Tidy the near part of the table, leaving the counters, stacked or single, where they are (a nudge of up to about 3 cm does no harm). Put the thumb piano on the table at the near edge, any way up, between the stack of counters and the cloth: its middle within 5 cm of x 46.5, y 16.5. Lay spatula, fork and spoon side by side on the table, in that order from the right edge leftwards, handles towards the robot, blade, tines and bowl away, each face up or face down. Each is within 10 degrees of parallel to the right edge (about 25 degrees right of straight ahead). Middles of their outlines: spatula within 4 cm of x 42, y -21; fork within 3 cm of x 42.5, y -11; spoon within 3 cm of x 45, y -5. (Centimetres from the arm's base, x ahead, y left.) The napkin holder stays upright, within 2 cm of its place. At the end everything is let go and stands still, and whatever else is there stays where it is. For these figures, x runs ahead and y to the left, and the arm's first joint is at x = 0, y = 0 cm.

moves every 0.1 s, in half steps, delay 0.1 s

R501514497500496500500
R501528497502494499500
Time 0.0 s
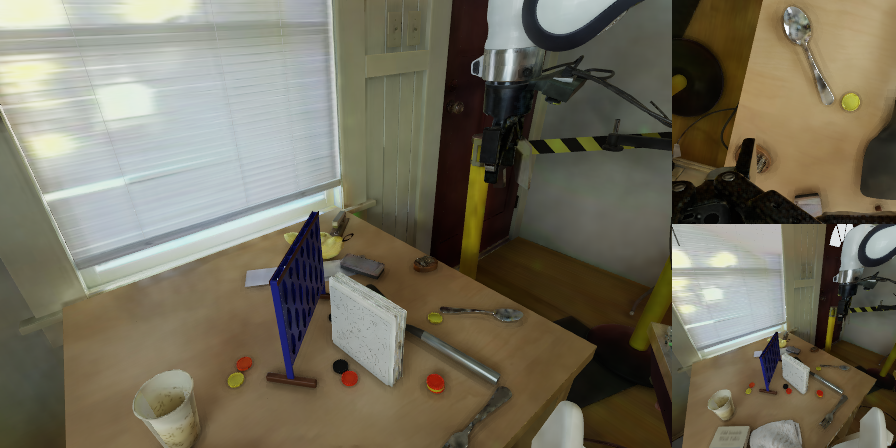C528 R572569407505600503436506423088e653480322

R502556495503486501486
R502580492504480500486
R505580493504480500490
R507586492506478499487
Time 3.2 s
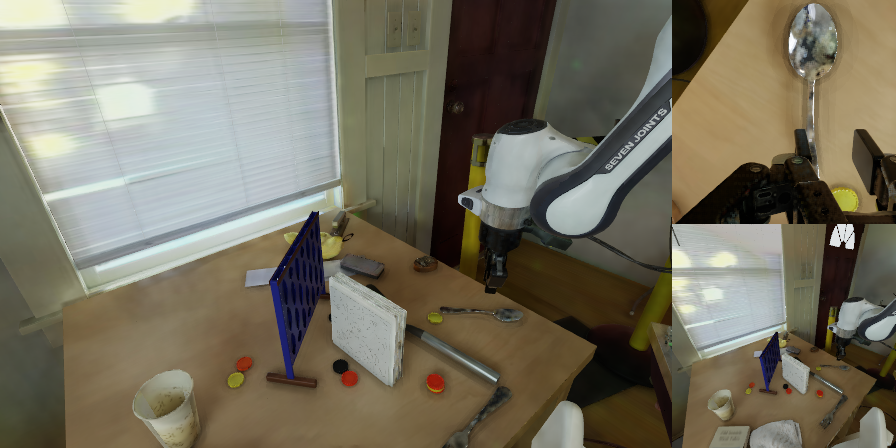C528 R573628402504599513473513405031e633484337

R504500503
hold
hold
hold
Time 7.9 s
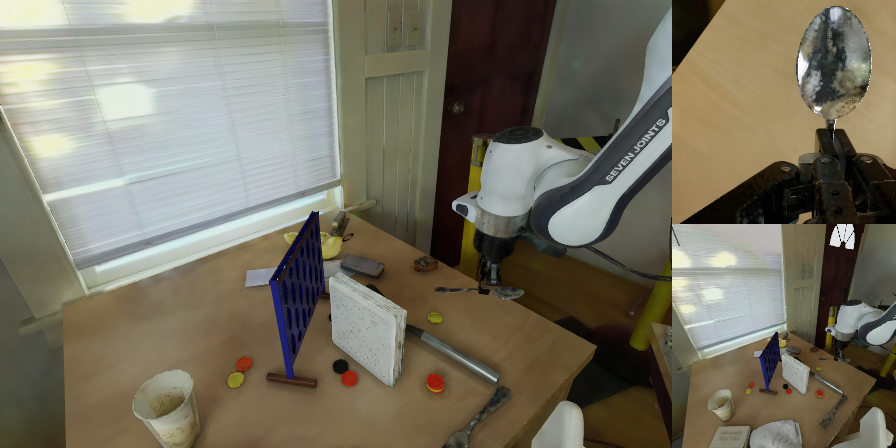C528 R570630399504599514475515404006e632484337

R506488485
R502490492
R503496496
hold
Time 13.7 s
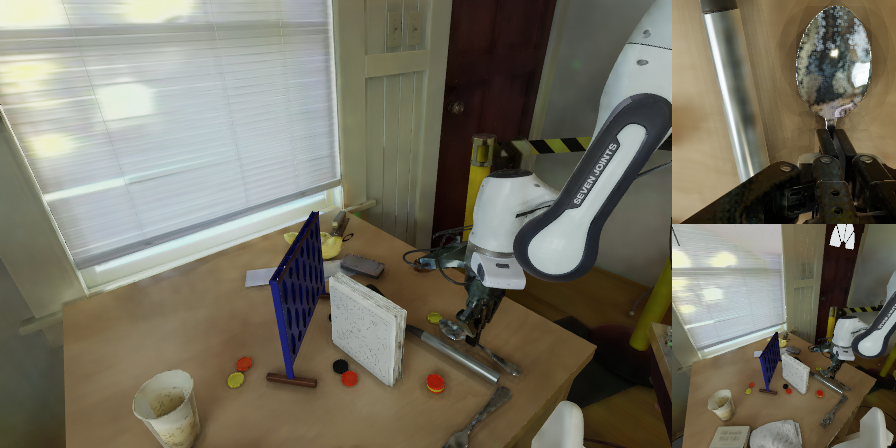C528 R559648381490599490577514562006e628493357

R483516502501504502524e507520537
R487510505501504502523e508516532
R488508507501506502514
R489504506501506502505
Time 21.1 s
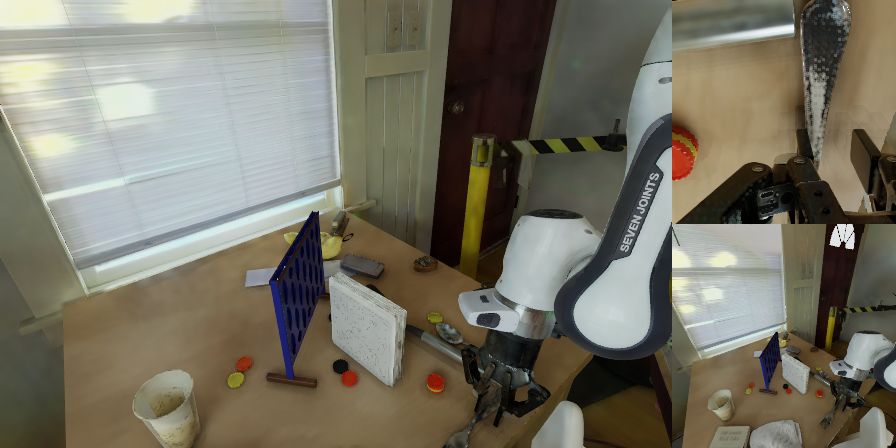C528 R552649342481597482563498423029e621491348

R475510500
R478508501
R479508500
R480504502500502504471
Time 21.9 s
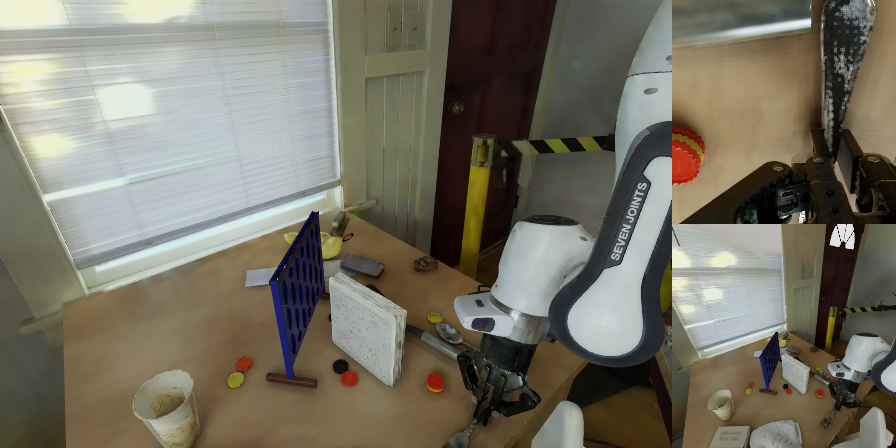C528 R550650343480597483563499422012e618493350

R486504496499502503488
R488504495499500503488
R489504497
R491504496
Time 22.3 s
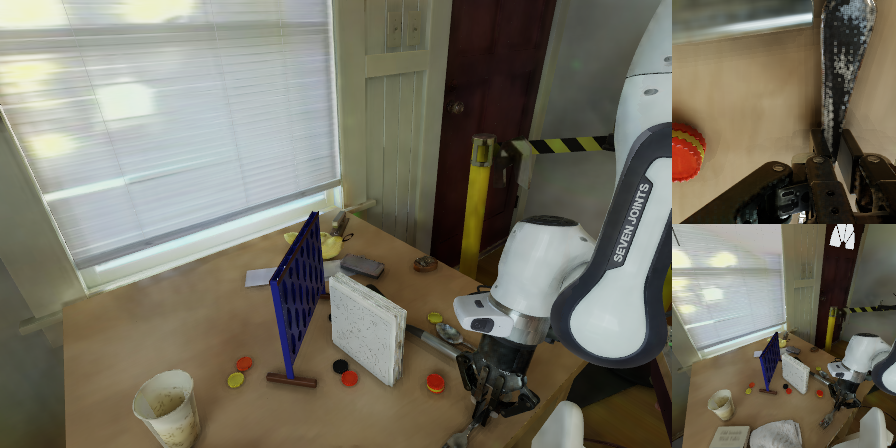C528 R550650342480596483563500422012e618493350

R492504498
R494504497
R495504498
R495506498
R495506498
R495506498
R495506498
R495506498
R496492497
R498480496
R507448496
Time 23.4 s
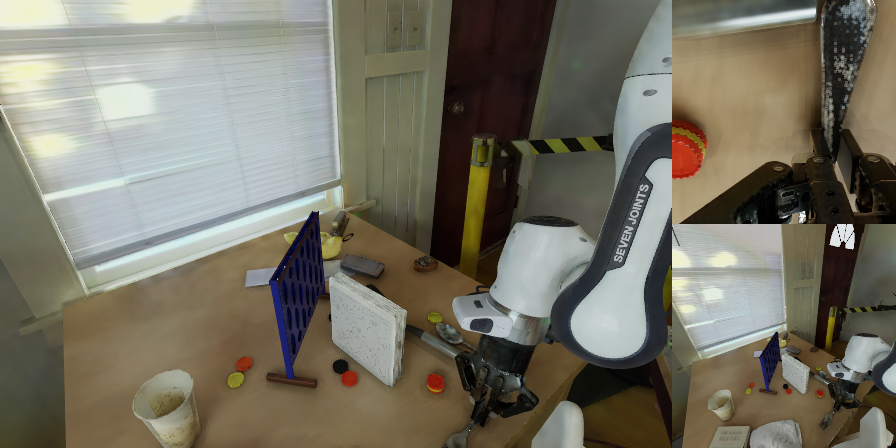C528 R549650342479596483563500422012e619493350

R521418497
R543392504
R567378513507502496490
R581398519511498491490e638428378
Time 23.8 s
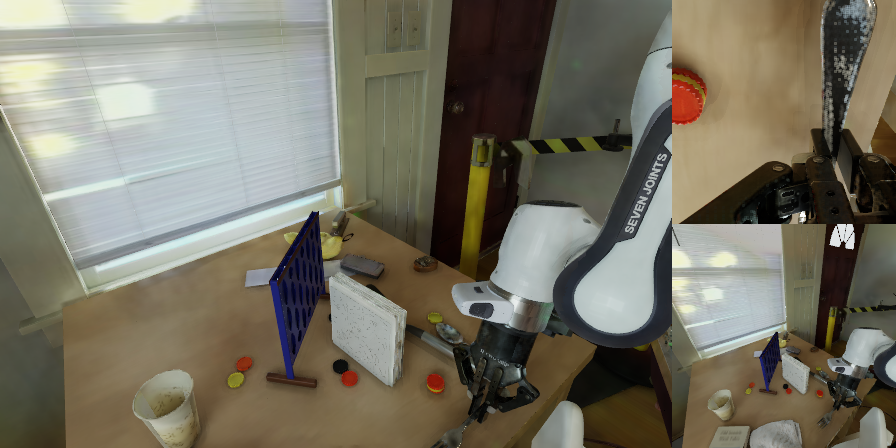C528 R546639339474594478561498421012e628489349

R588418518512496489490e631444398
R586446519513496486490e604458415
R577466519511498487490e579470429
R568482520511500487490e557478441
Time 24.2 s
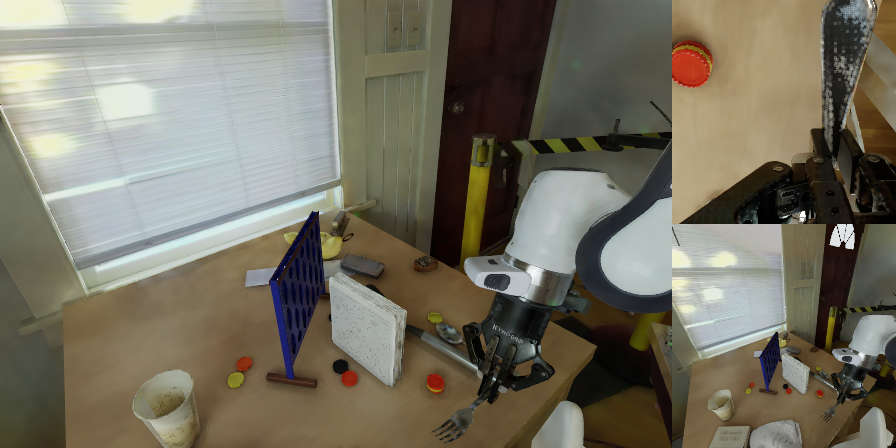C528 R549630339473594478563500422012e639484343

R558494518511500487490e536484450
R549508514509500488490
R538518506505500488490
R532520500503500489490
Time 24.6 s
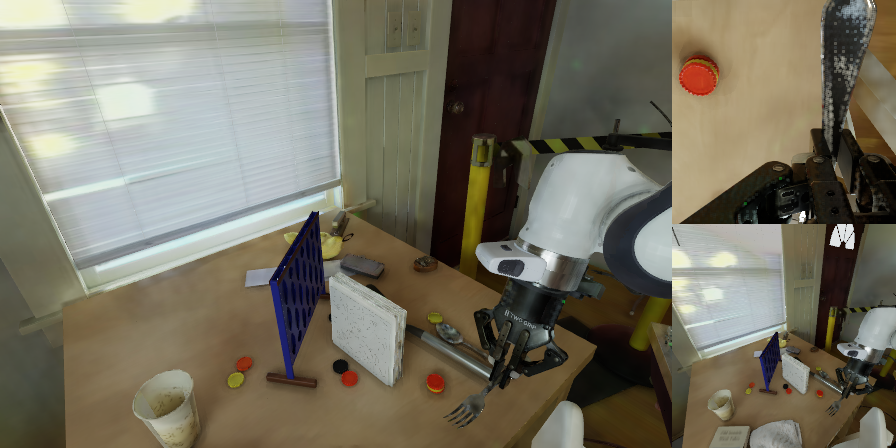C528 R553626341474595482562502422012e646482338

R527520499503498489490
R525520500503498489490
R522518502502500492490
R514514504503500494490
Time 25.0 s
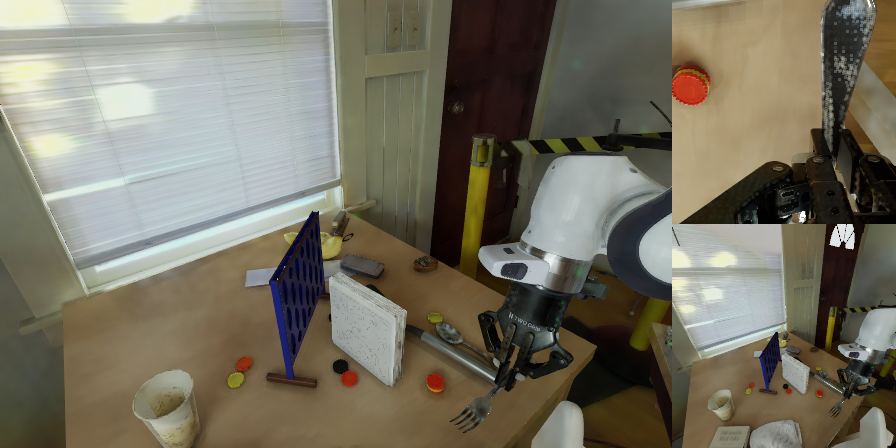C528 R556627341478596482563500422012e646482337

R506508503
hold
hold
R496496500
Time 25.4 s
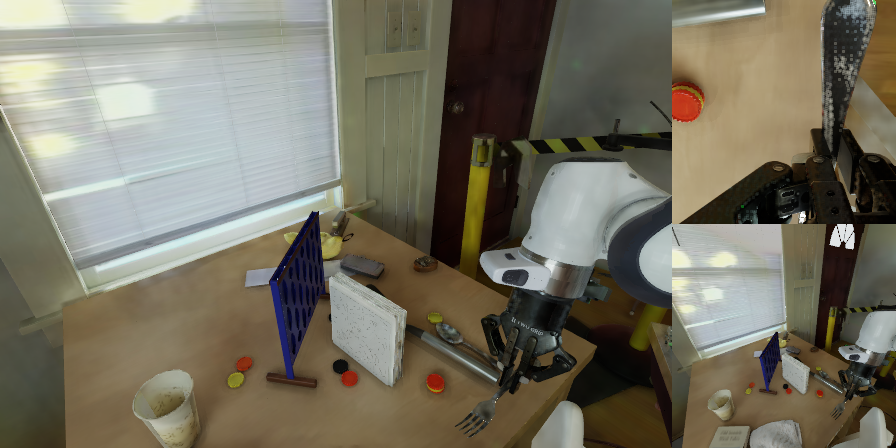C528 R557629341480597483563500422012e644482336

R496494500
R496494500
R496494500
R495496498
R496496497
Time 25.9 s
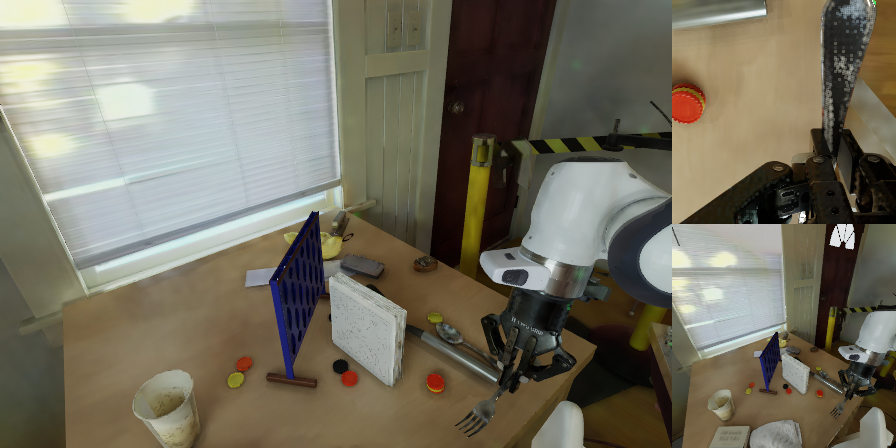C528 R557629341480597484563500422012e644482335

R496496497
R498496496
R498496496
R498498496
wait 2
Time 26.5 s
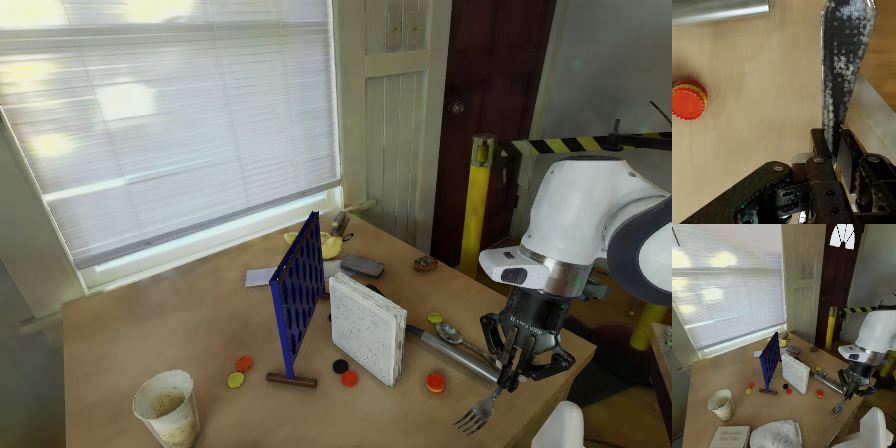C528 R557628341479596483563500422012e645482336

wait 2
R502502504500506500490
R504502507499512498490
R506504515501524497490
R508506523502534495490
R512508530503542494490
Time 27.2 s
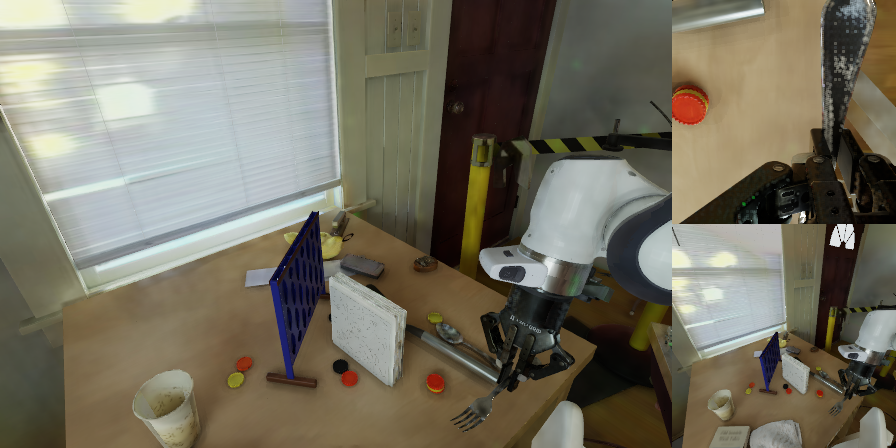C528 R557628342479596483557498418012e645482336

R516512537505548493490
R519518542507550492490
R522522545509552491490
R522524545509554491490
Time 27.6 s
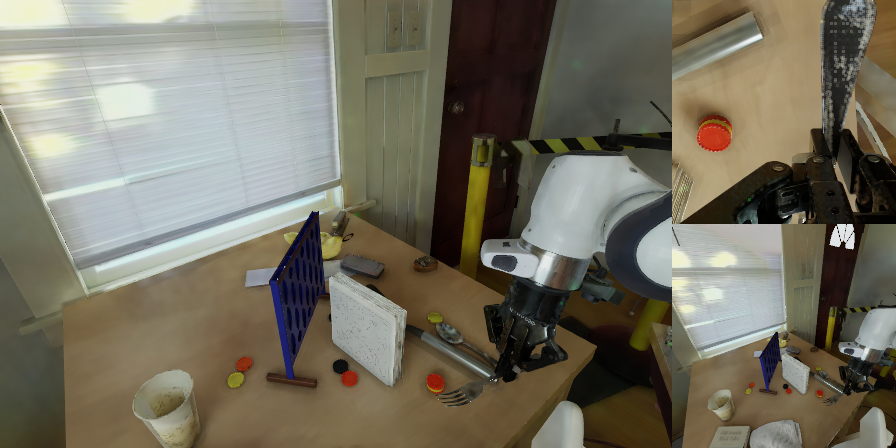C528 R558628346479597488533495406012e645481334

R522524545510554492490
R522524545511554494490
R523524546509554495490
R523524546509554495490
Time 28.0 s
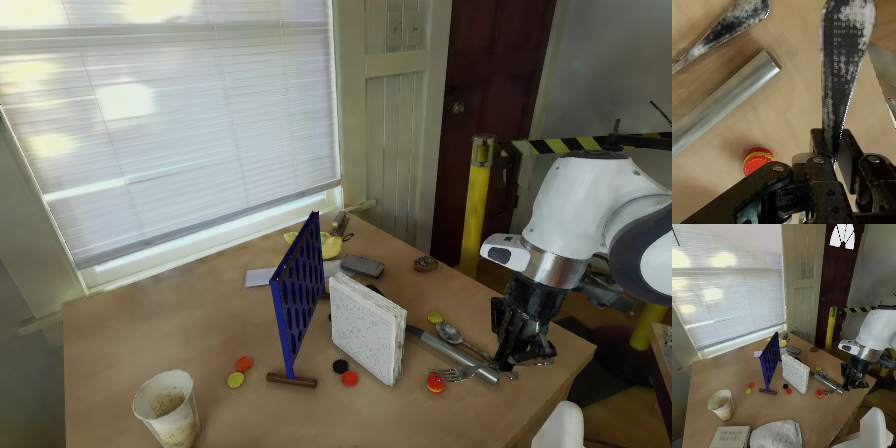C528 R559629352480598494509496401012e644481331

R522524545507554496490
R521524546508554498490
R522524545507554501490
R522526545507554501490
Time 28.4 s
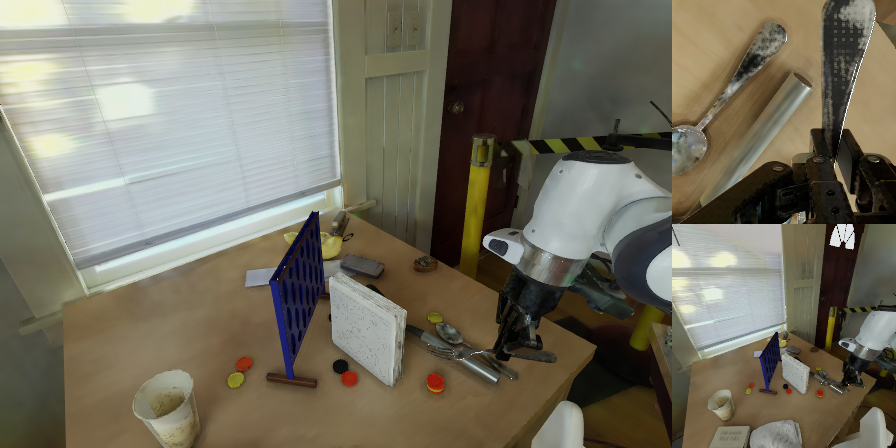C528 R562630359481598503478499402012e642481330

R522526545505554502490
R523526546506554503490
R522526547505554504490
R522528552505554504490
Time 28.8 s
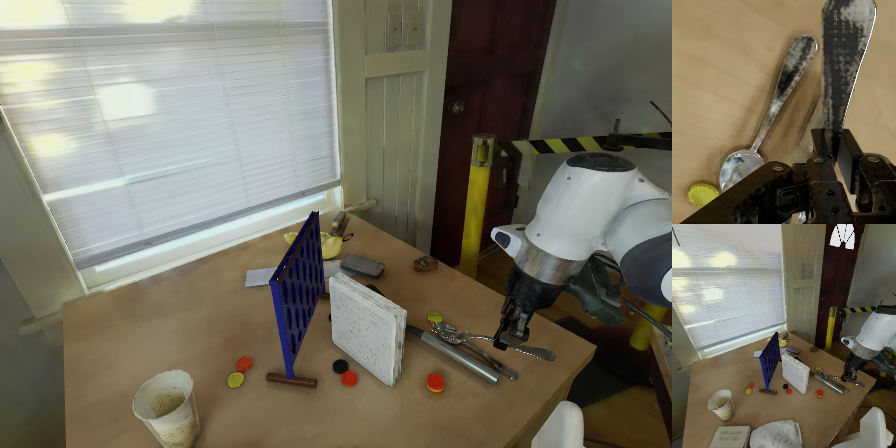C528 R565632367482598511452501412012e639481331

R519528558504554507490
R518532570504548507490
R520536582502544508490
R519536581501538506490e419520506
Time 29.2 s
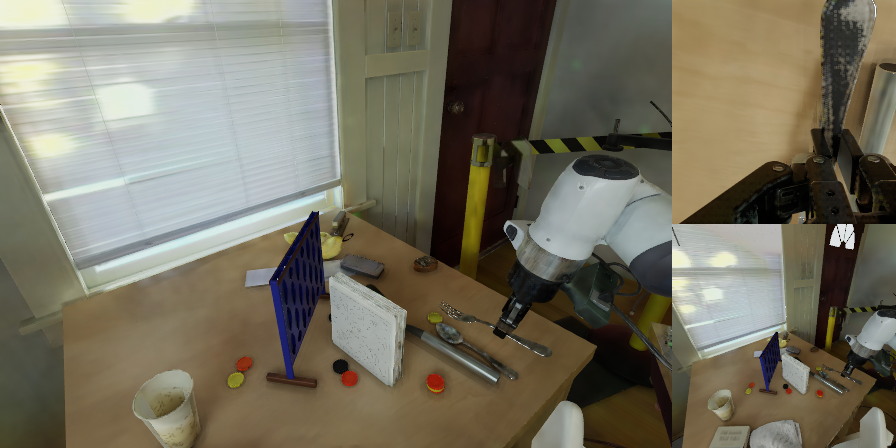C528 R569633376483597518431501428012e636482333

R511550569500528504490e399528508
R501560552502518504490e390534513
R497566540504510500490
R501566534504504500490
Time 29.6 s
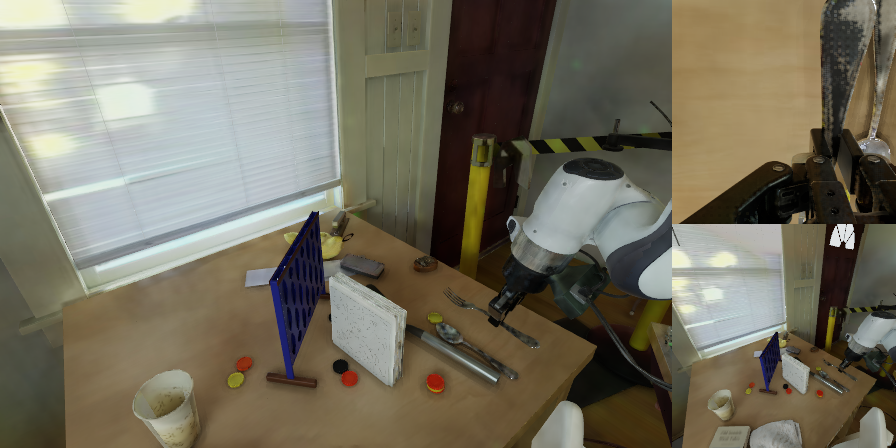C528 R570637384483597519422498438012e629484335

R502558533504502498490
R502542524
R497536515
R493532508
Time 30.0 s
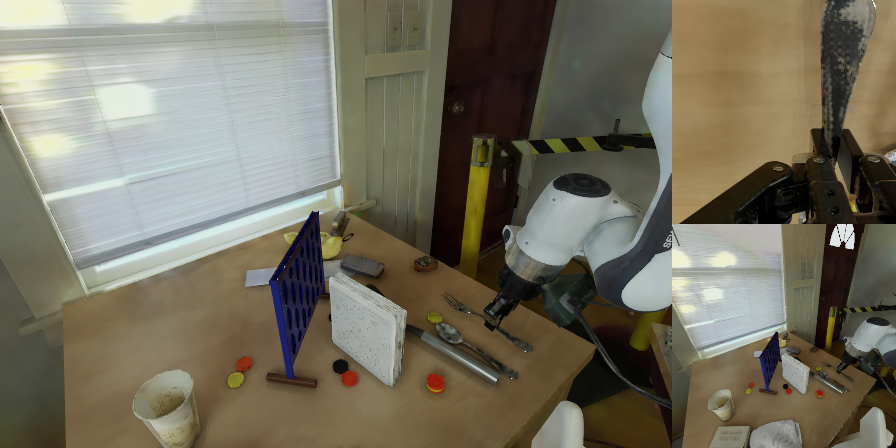C528 R571644388485597521420500439012e619488338

R493532508
R496534509
R496536509
R498534508499500503523
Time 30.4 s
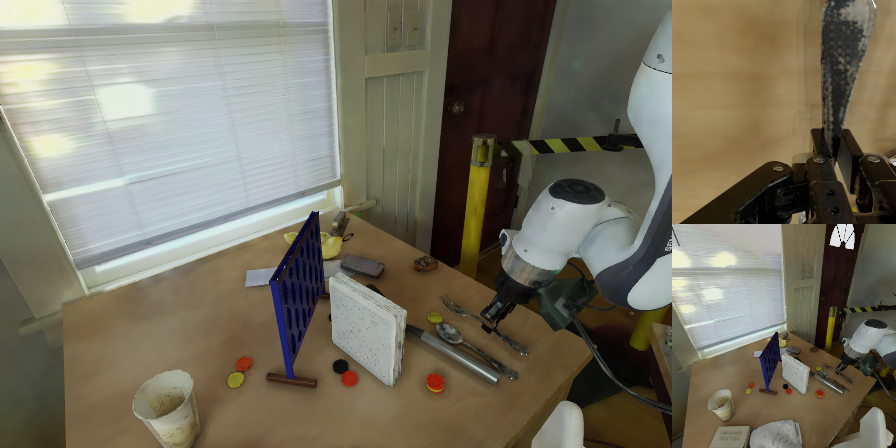C528 R570646389484596521420501439012e615491339

R498530505499500503523
R499524503499500503522
R498520501498500501513
R499516498498498501505
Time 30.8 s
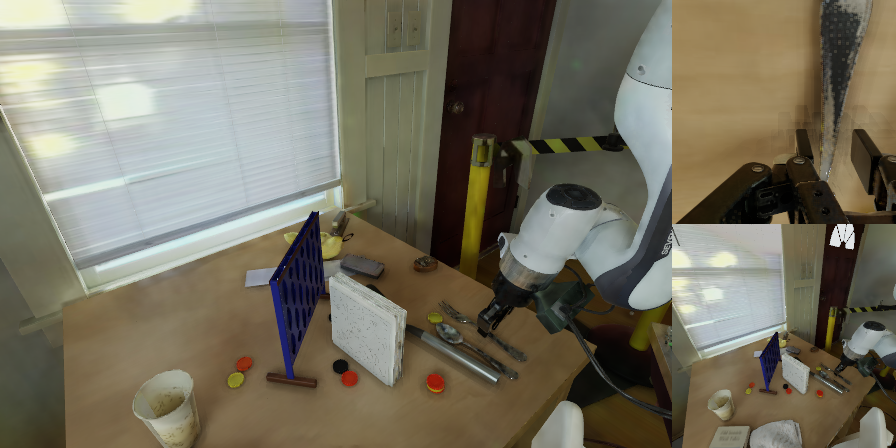C528 R570648390484596522420500440032e612493340

R499514498
R502514499
R502512499
R502510499
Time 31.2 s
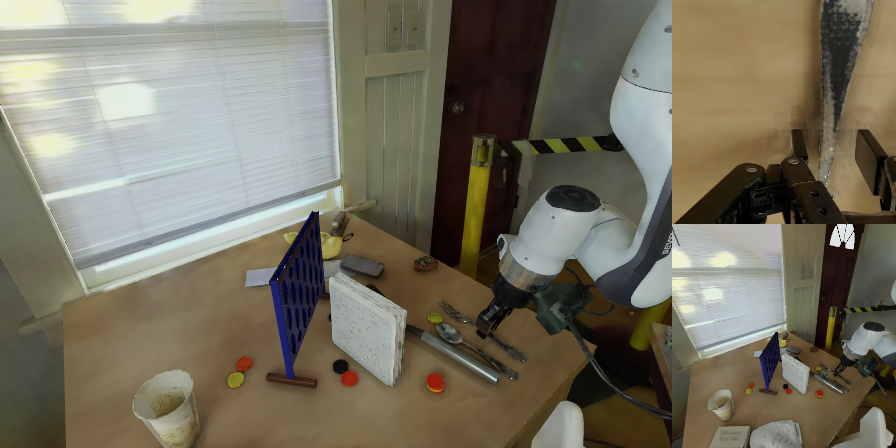C528 R570649390484596521420500439035e611494341

R500506500
hold
hold
hold
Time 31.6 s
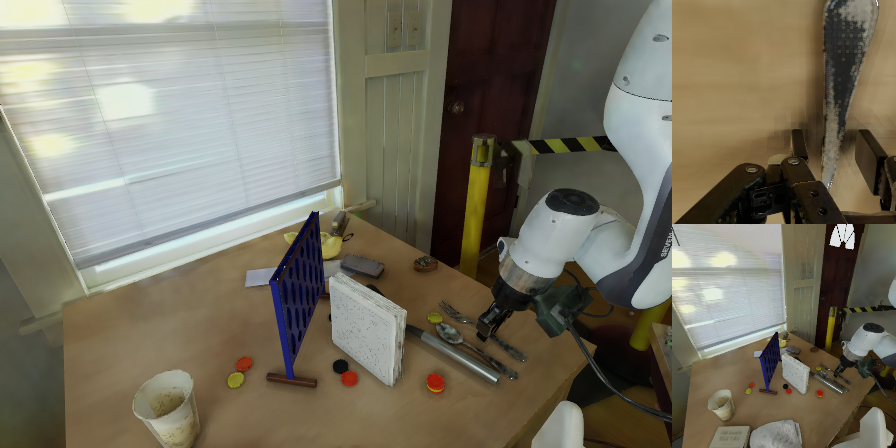C528 R570650390484596521421500439035e609495341

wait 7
R502482495
R505468493
R506438499501494497500
R512412505500488496500
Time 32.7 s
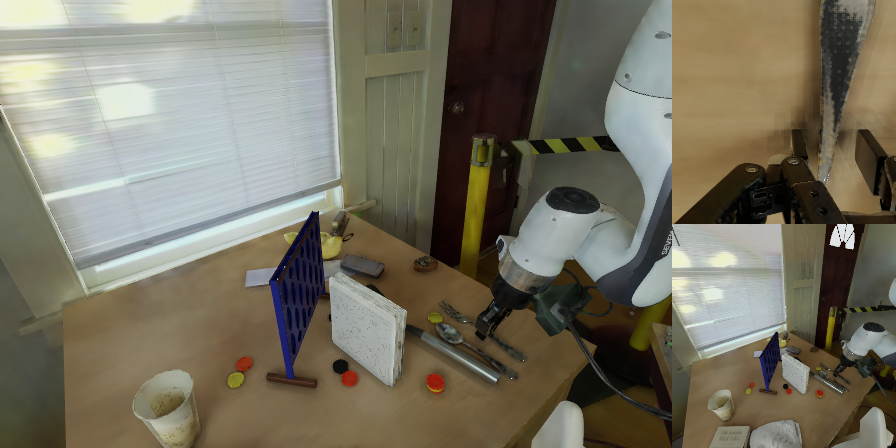C528 R569649390483596521421499439035e611494341

R507418528502476487506
R509438516495476491506e578454459
R505460525491464487500
R508482510489466488500e513488474
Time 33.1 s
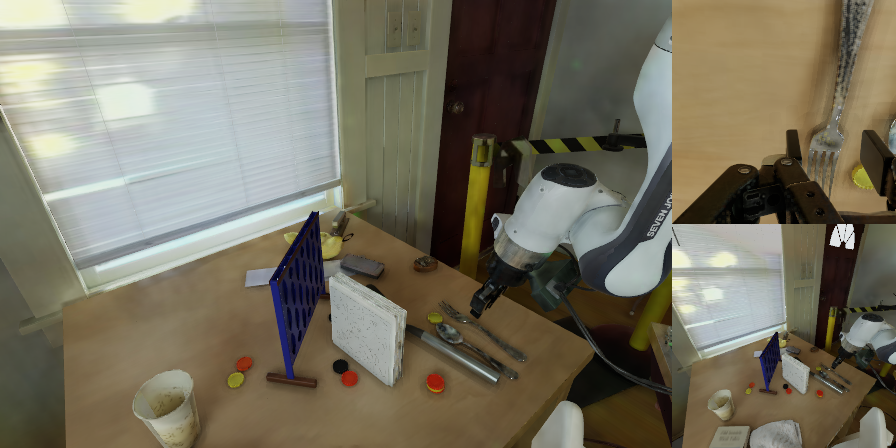C528 R568639397484595525423504436041e620488338

R502492529489454483500e491500484
R492494548488446482500
R484494541490452485500
R472494557491450487507
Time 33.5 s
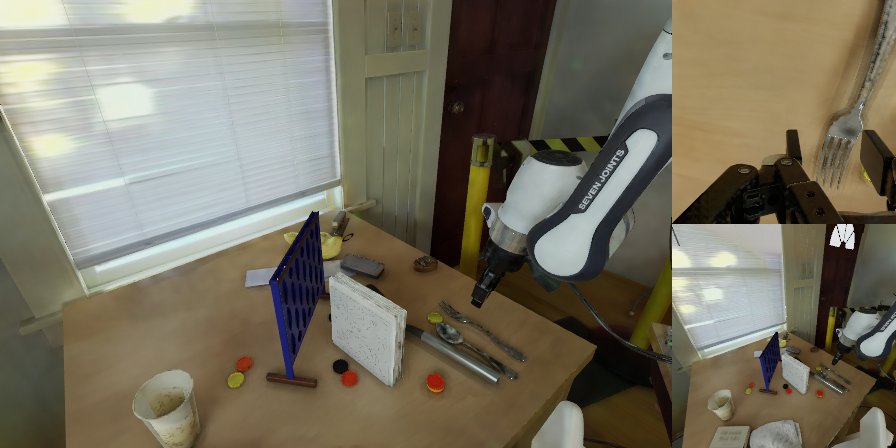C528 R568636404487597519436507423041e621487336

R472500566492450486507
R482508551493462488505
R481512561495460487504
R477512565494456485500e434536513
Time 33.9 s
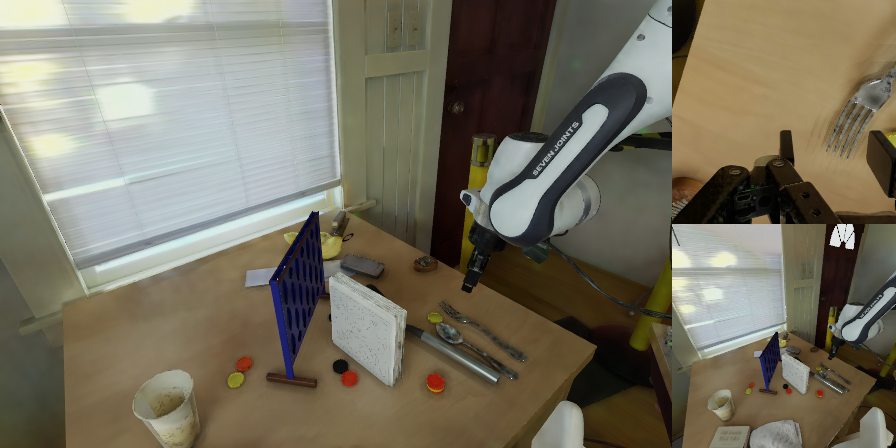C528 R566633412487598516452508413048e619488338

R479514548493464488500
R473510558493462488500
R467508564493456488500
R471510546492464490500
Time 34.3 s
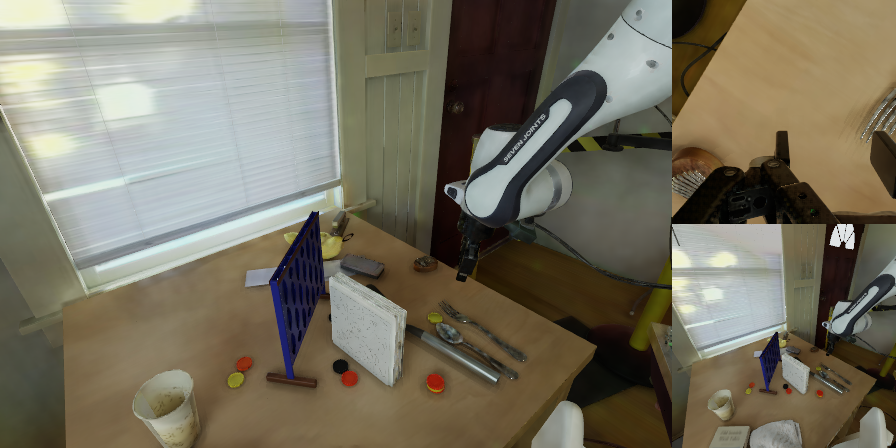C528 R564632422491599512471509405052e613492340

R468510559492462490508
R468510566492456490508e425554514
R471512550492464493506
R464510559492460493500
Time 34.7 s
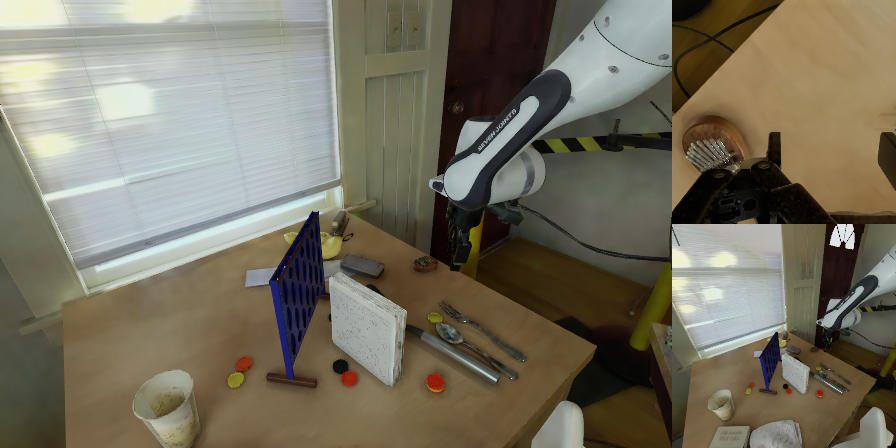C528 R562631431494599510486509401060e608496342

R460510563492454493500
R462510546493464495500
R461510554493462495508
R461512554491462496508e430574514
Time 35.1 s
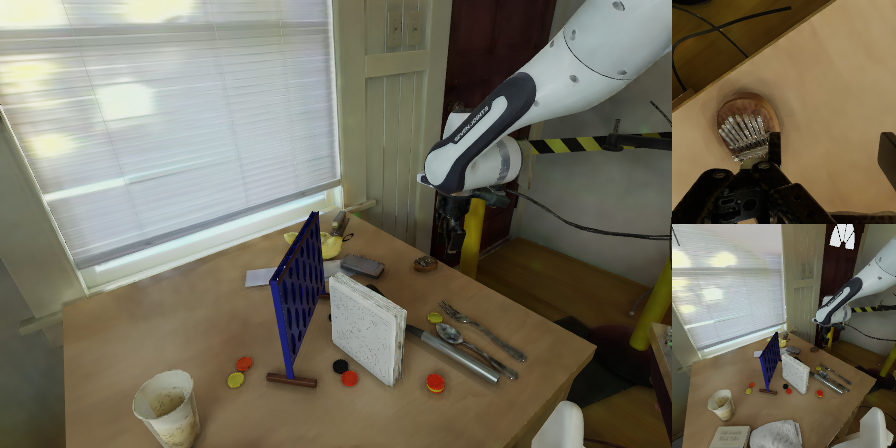C528 R560630440496600507503507400061e601502344

R461510549491462496506e432574513
R460510547492464498500
R460512538494468497500
R458514528493470499500e448568508
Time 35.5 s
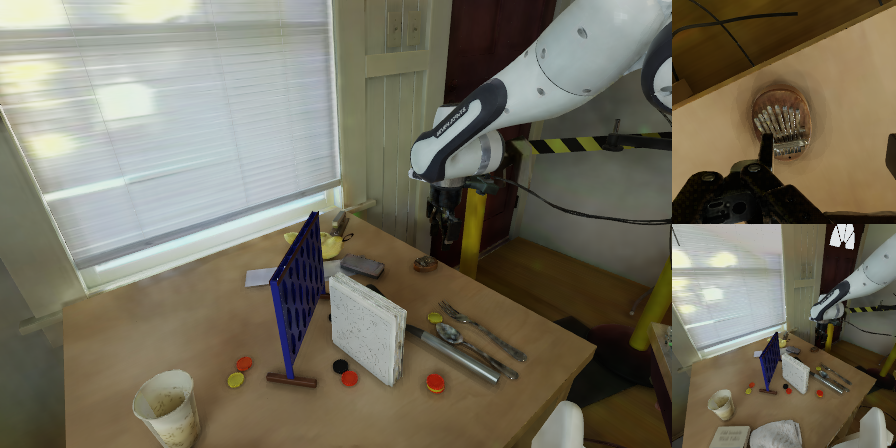C528 R559629449499600504518504402068e595508347

R462514523493474499500e451564507
R467514518494478501500
R467512511494482501500
R466512505494482501505e460552494
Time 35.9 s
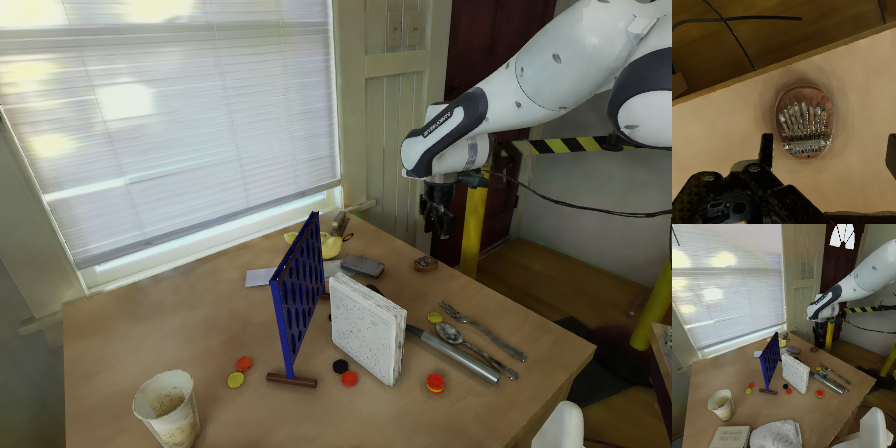C528 R557629454501600503527503404068e591515348

R466510505493482504505e460554494
R467510507493482504500
R468512504495484503500
R469514497495486503500
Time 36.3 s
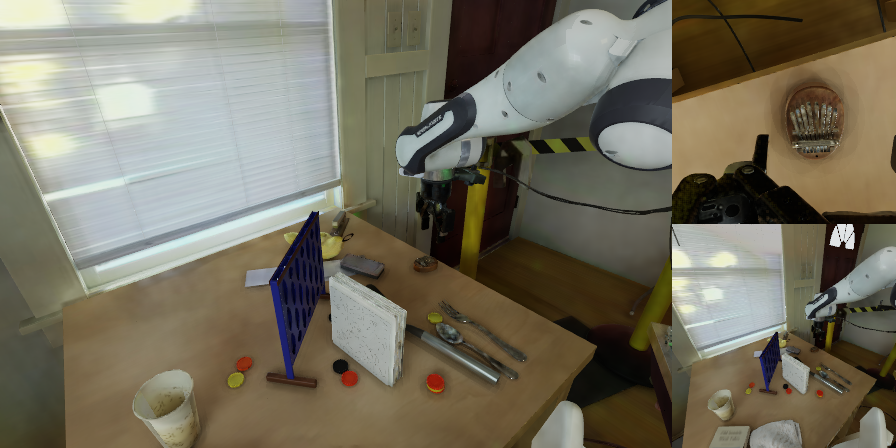C528 R556629457502600502532501405073e587519349

R470512491496490505500e475536491
R471512489494492506500e477530492
R473510488494492506500
R472510486496492505500
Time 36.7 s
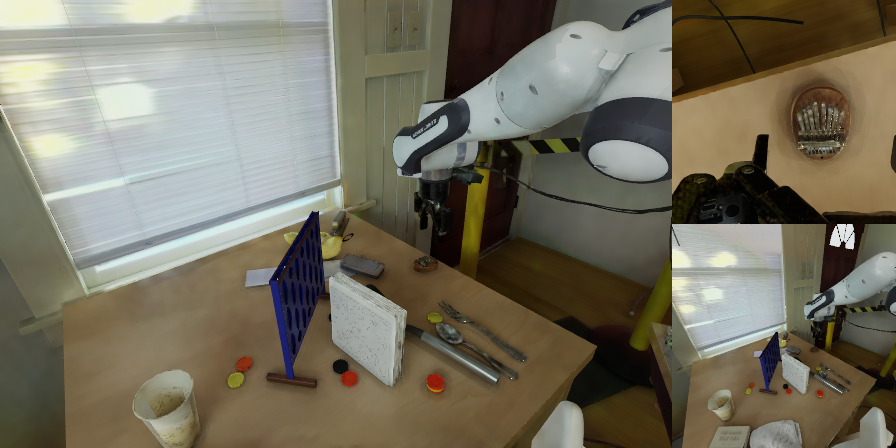C528 R556629458502600501533501405073e586522348

R477510488496492505500
R486506492
R495502496
hold
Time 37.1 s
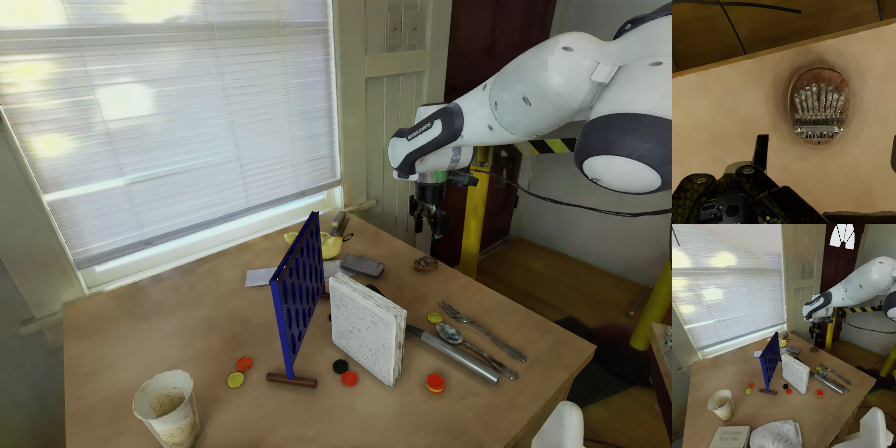C528 R552631456500600499537499407073e584524348

R503498501
hold
hold
hold
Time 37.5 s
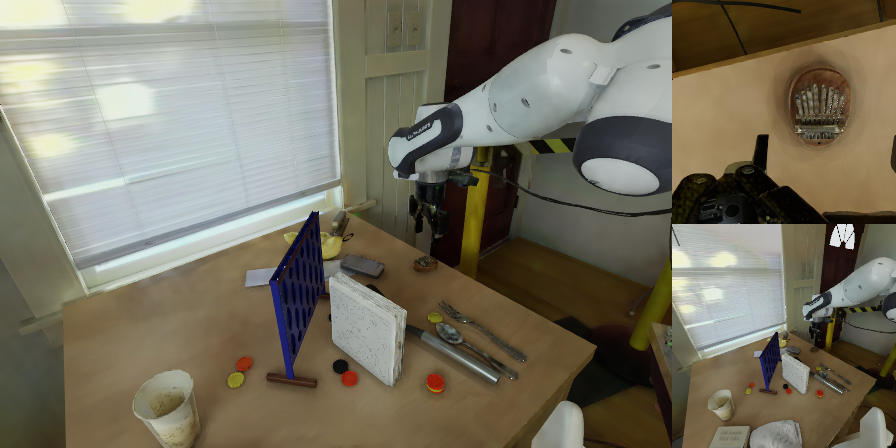C528 R553630456500600499537499407073e584525348

hold
R501516497
R502532495
R502562495e476546493
R503588494e466566492
R508594498
R512590500503500494500
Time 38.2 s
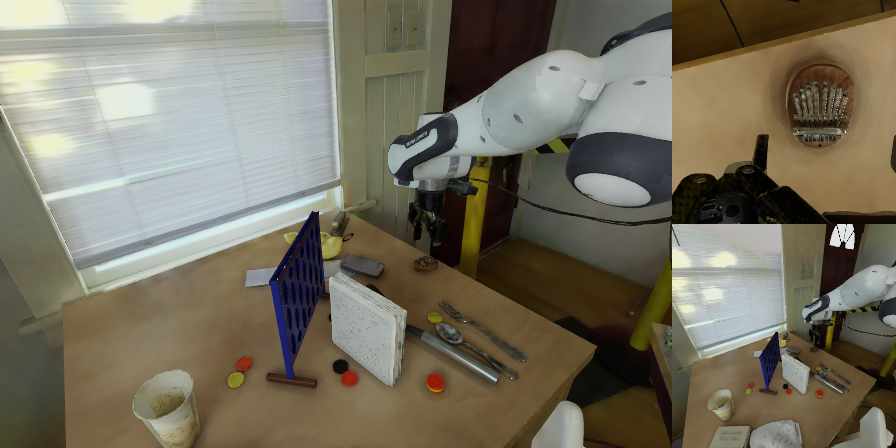C528 R552640454497600497536498407073e581530348

R507578505506500494500
R500554509507500496500e472564486
R497538511506500499500e475558484
R498524513506498499500
